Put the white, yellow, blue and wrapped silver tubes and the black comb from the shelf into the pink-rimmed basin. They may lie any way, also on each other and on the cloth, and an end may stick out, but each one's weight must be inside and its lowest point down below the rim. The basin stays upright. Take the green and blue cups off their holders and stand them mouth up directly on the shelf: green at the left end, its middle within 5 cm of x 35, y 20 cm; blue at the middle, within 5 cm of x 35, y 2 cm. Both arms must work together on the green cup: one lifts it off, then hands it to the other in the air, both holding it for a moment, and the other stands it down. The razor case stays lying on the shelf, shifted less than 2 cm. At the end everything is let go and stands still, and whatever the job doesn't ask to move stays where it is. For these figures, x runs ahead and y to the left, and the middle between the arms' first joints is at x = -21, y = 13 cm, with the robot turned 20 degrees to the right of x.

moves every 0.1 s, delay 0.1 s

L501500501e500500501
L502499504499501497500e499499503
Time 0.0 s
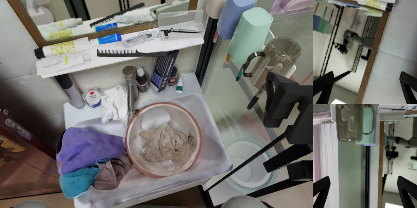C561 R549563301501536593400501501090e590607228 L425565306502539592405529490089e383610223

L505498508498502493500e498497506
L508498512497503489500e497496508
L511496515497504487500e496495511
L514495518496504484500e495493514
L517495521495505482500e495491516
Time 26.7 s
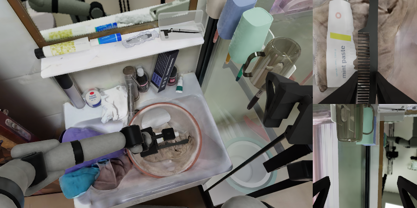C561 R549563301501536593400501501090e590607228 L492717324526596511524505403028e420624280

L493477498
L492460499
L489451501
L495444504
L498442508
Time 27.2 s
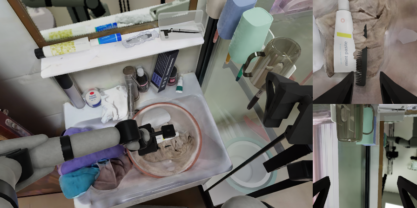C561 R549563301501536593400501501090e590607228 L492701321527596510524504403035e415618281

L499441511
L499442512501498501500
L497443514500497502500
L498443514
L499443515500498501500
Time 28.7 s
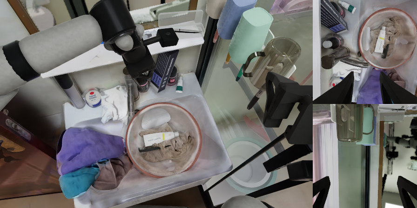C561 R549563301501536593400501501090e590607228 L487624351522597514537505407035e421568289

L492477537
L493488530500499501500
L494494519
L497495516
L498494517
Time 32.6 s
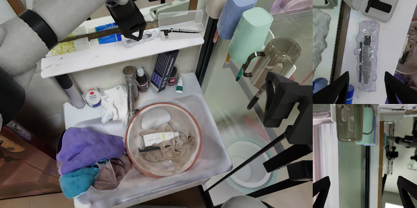C561 R549563301501536593400501501090e590607228 L480616378519596521549509413048e437561291

L502513502
L502511501
L502510502
L502510502
L502510501
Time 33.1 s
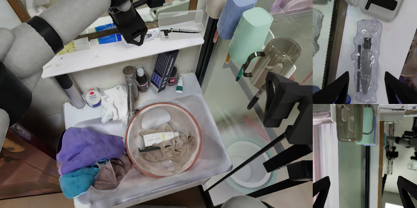C561 R549563301501536593400501501090e590607228 L480622378520596519550507414048e437564293

L501509502
L500506502
L501504501
L500502501
L500502501
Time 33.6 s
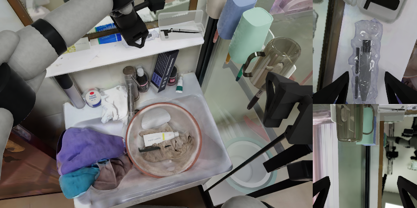C561 R549563301501536593400501501090e590607228 L481624378520596519551507414048e438565293

L500502501
hold
hold
L500502501
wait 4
L500502500500501501460
L500502500500501501460
L500501500500500500465
L499501500500500500477
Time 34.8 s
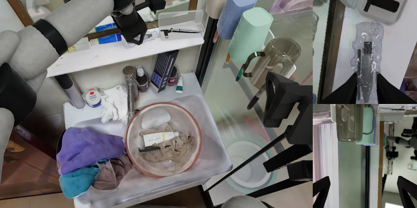C561 R549563301501536593400501501090e590607228 L481624379520596520550507414024e438565293

L498491496500500500477
L496480492500500500477
L499472483500501500490
L503471476499502500490
L509485470498504501490
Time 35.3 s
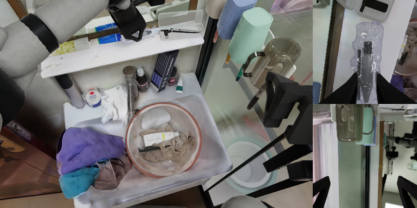C561 R549563301501536593400501501090e590607228 L481617375520596520548508413023e435562291

L511496467498505501490
L509502474499504501490
L507509475499503501490
L509515472498504501490
L513519466497506500490
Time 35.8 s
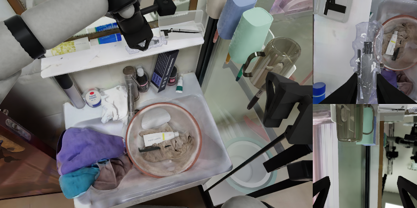C561 R549563301501536593400501501090e590607228 L487615362520596519541509409023e429560289

L508511478498503500490
L504517480498502501490
L505523479499503501490e494505499
L511529471497505500490e494507499
L507518482498503500490
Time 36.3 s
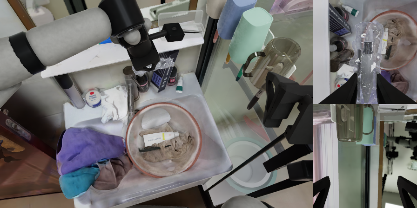C561 R549563301501536593400501501090e590607228 L491625350521597515534508406023e424564289

L506518486499503500490
L506526484499503500490
L510535477497505500490
L505526483497503500490
L505523486498503500490
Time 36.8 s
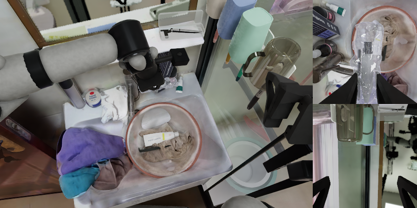C561 R549563301501536593400501501090e590607228 L494637343521597513528507404023e423571290

L507526486499503500490e500508501
L507535482499504500490e501513502
L505526485498502500490
L505523489499502500490
L507528488499503500490
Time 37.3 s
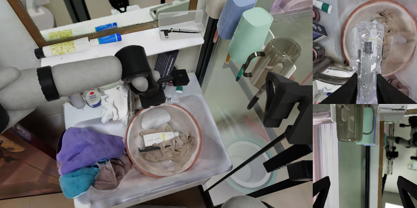C561 R549563301501536593400501501090e590607228 L496649338521597512525507403023e422577291

L507537484498504500490
L503527488
L504523492
L504527494501502500490
L505537490
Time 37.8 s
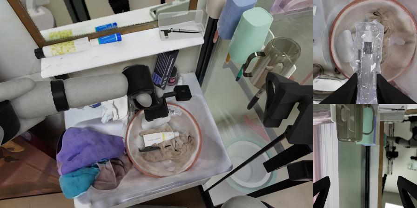C561 R549563301501536593400501501090e590607228 L499662334522597510521506402023e423584292

L501528490
L502525494499501500490
L503529496500502501490
L502537493
L501527490498502500490
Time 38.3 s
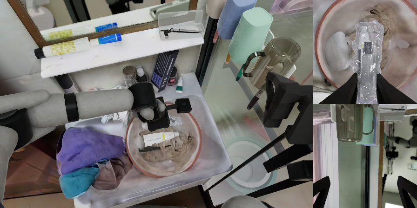C561 R549563301501536593400501501090e590607228 L500677331522597510519506402023e425593292

L502525494
L501530497e504521498
L501538494499501501490
L502527492
L502525494
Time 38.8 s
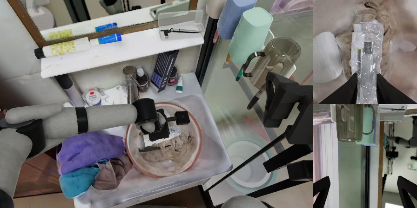C561 R549563301501536593400501501090e590607228 L501692328521597509517505402023e428602292

L502530498
L501536495
L501527491
L502520494
L502518499
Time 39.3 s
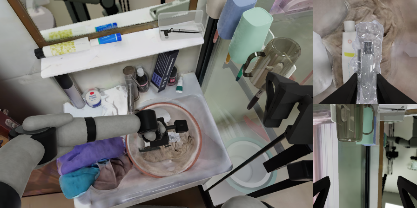C561 R549563301501536593400501501090e590607228 L501705328521597508517505402023e431610291

L500519499
L500517495
L501512496
L500510497
L500509497
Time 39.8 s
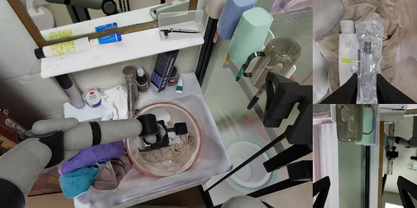C561 R549563301501536593400501501090e590607228 L501712328522597509517505402023e434614290

L500509497
L500509496
L500509497
L500506497
L500503497e498505498
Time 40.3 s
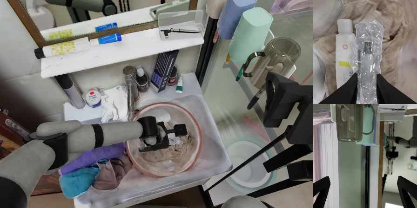C561 R549563301501536593400501501090e590607228 L501716328522597509517505402023e435616289

L500501497e497504498
L500501496
L498500497
L497500498
L497500498
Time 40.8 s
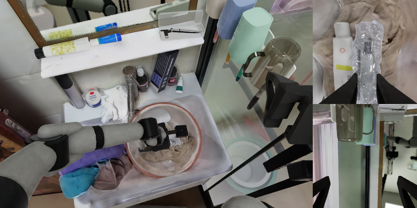C561 R549563301501536593400501501090e590607228 L502717328522597509516505401023e436617289

L497500498
L497500498
L498500499
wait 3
L500500499500501500514
L500500499500500500513
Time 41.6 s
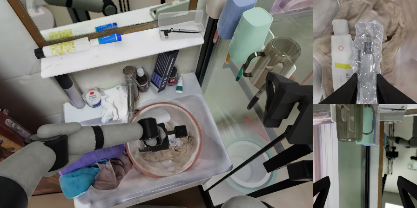C561 R549563301501536593400501501090e590607228 L502717327522597508516504401023e435616289

L498488499500500500512
L495476498
L493458500
L491448501
L493442503
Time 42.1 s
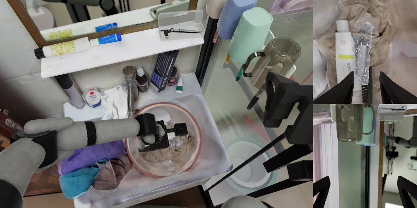C561 R549563301501536593400501501090e590607228 L501705325522597507515503401034e430611290

L494440507
L493440510503498501500
L491441509503498502500e485473500
L488443510503498503500e487474498
L487444509502497503500
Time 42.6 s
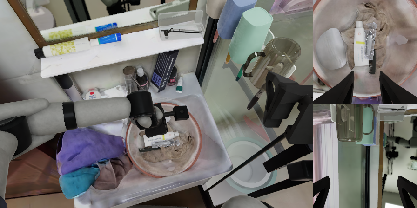C561 R549563301501536593400501501090e590607228 L498676328520597510517507402034e422595291

L484445510502496503500
L484444512503497503500
L481445513504496503500
L480445514504496504500
L479446515504496504500e498451488
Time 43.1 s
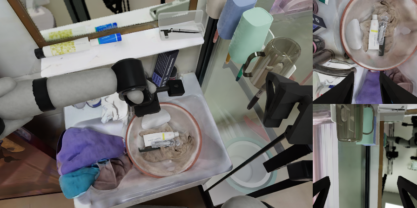C561 R549563301501536593400501501090e590607228 L490648335514598517522513403034e418579289

L479446516504496504500e501449485
L477447523505495504500
L475451527505495504500
L472458536505495504500
L471463542505496504500
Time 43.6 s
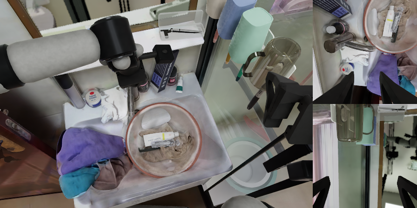C561 R549563301501536593400501501090e590607228 L479623344506597523528521406034e418559283

L475476539504497503500
L482486534503499502500
L488492529
L490495521501500501500
L492496518
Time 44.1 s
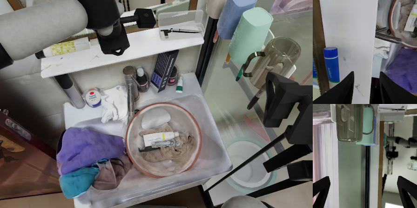C561 R549563301501536593400501501090e590607228 L468614362501596528532526409034e422552281

L495497517501500501500
L493499517
L495500514
L496500511
L497500509
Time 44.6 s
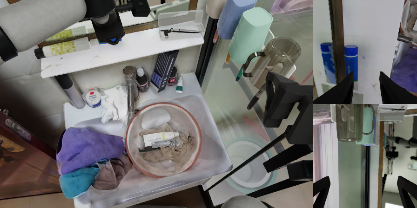C561 R549563301501536593400501501090e590607228 L464612370500596529532528410034e425552282

L497500508501500501500
L498501508
L498501508
L497501508
L498501506
